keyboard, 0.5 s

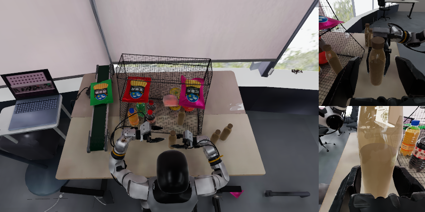R 59 983 415, -98 20 6, 6 3 100, 43. L 2 877 414, 97 18 13, 13 -1 -99, 53. Camera 1129, -1 83 55, 100 1 0

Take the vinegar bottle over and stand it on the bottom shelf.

R> a10 r1 q2 x43 L> d2 r6 s2 e1 x1
